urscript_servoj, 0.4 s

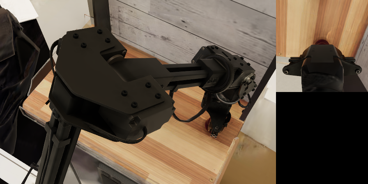R joints -23 24 14 1 51 -124, 321 -133 34, 1 -1 -100, 98 18 1, 26. Camera 8 -148 603, 44 26 -86, 51 -86 0
servoj([-0.4001, 0.4133, 0.2489, 0.0236, 0.8858, -2.1663])
rq_move(126)

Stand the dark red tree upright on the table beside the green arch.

servoj([-0.3993, 0.3813, 0.2258, 0.0272, 0.9314, -2.1631])
rq_move(179)
